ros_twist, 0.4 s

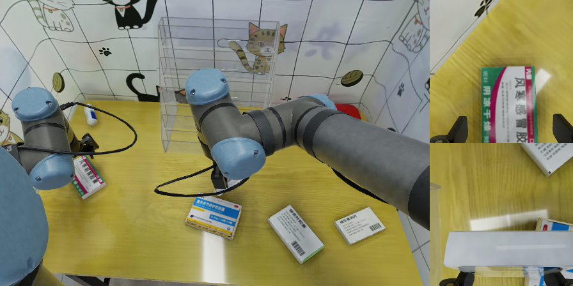R 471 1 120, 4 -14 -99, -99 9 -5, 74. L 516 430 67, 19 18 -96, 68 -73 0, 88. Camera 76 6 755, 61 3 -79, 4 -100 -1

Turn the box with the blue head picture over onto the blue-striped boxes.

right_twist: {linear: {x: -0.099, y: 0.042, z: 0.000}, angular: {x: 1.43, y: -0.22, z: -0.21}}
right_gripper: {position: 0.073}
left_twist: {linear: {x: -0.001, y: 0.000, z: -0.001}, angular: {x: 0.00, y: 0.00, z: 0.00}}
left_gripper: {position: 0.087}
